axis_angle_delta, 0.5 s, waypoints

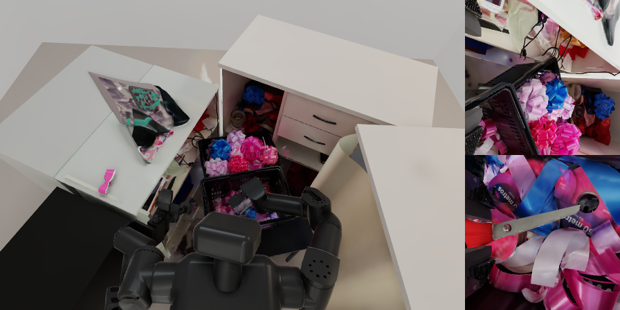R 477 -134 87, 18 -18 -97, 85 53 6, 32. L 381 216 323, 82 -16 -55, -18 -98 0, 82. Camera -86 4 1373, 54 0 -84, 4 -100 3

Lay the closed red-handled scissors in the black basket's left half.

right position: -4.3 6.3 0.4; rotation: 0.68 0.56 -0.47 14.0; gripper: 1.2
